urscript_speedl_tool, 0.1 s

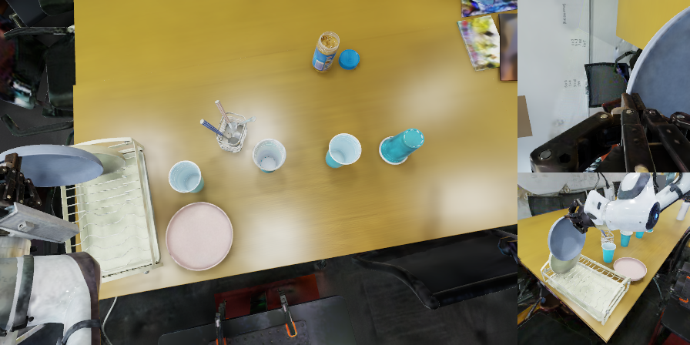R -497 495 137, -24 22 94, 6 97 -22, 4. Camera 864, -2 98 22, 100 2 0

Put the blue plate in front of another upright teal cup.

speedl(in_tool([-0.001, 0.002, -0.005, 0.00, 0.00, 0.00]), a=5)
rq_move(255)
